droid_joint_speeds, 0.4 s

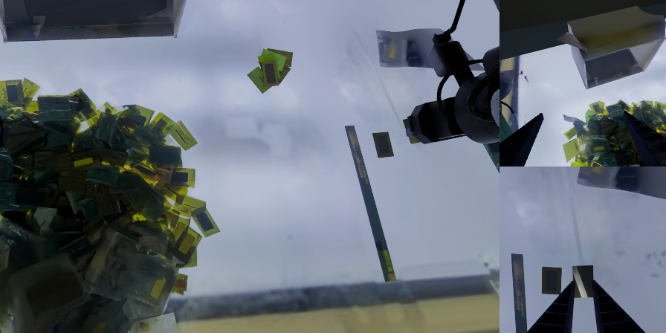R joints -32 -49 24 -88 -50 78 -73, 421 -323 34, 26 3 -97, 12 -99 0, 24. L joints -4 29 24 -127 47 73 103, 445 320 227, 81 -21 -55, -27 -96 -3, 103. Camera 159 193 847, 26 -27 -93, -15 -96 24

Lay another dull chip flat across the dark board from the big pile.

[0.09, 0.07, -0.07, 0.10, 0.10, -0.03, 0.01, 0.81, 0.00, 0.00, 0.00, 0.00, 0.00, 0.00, 0.00, 0.00]
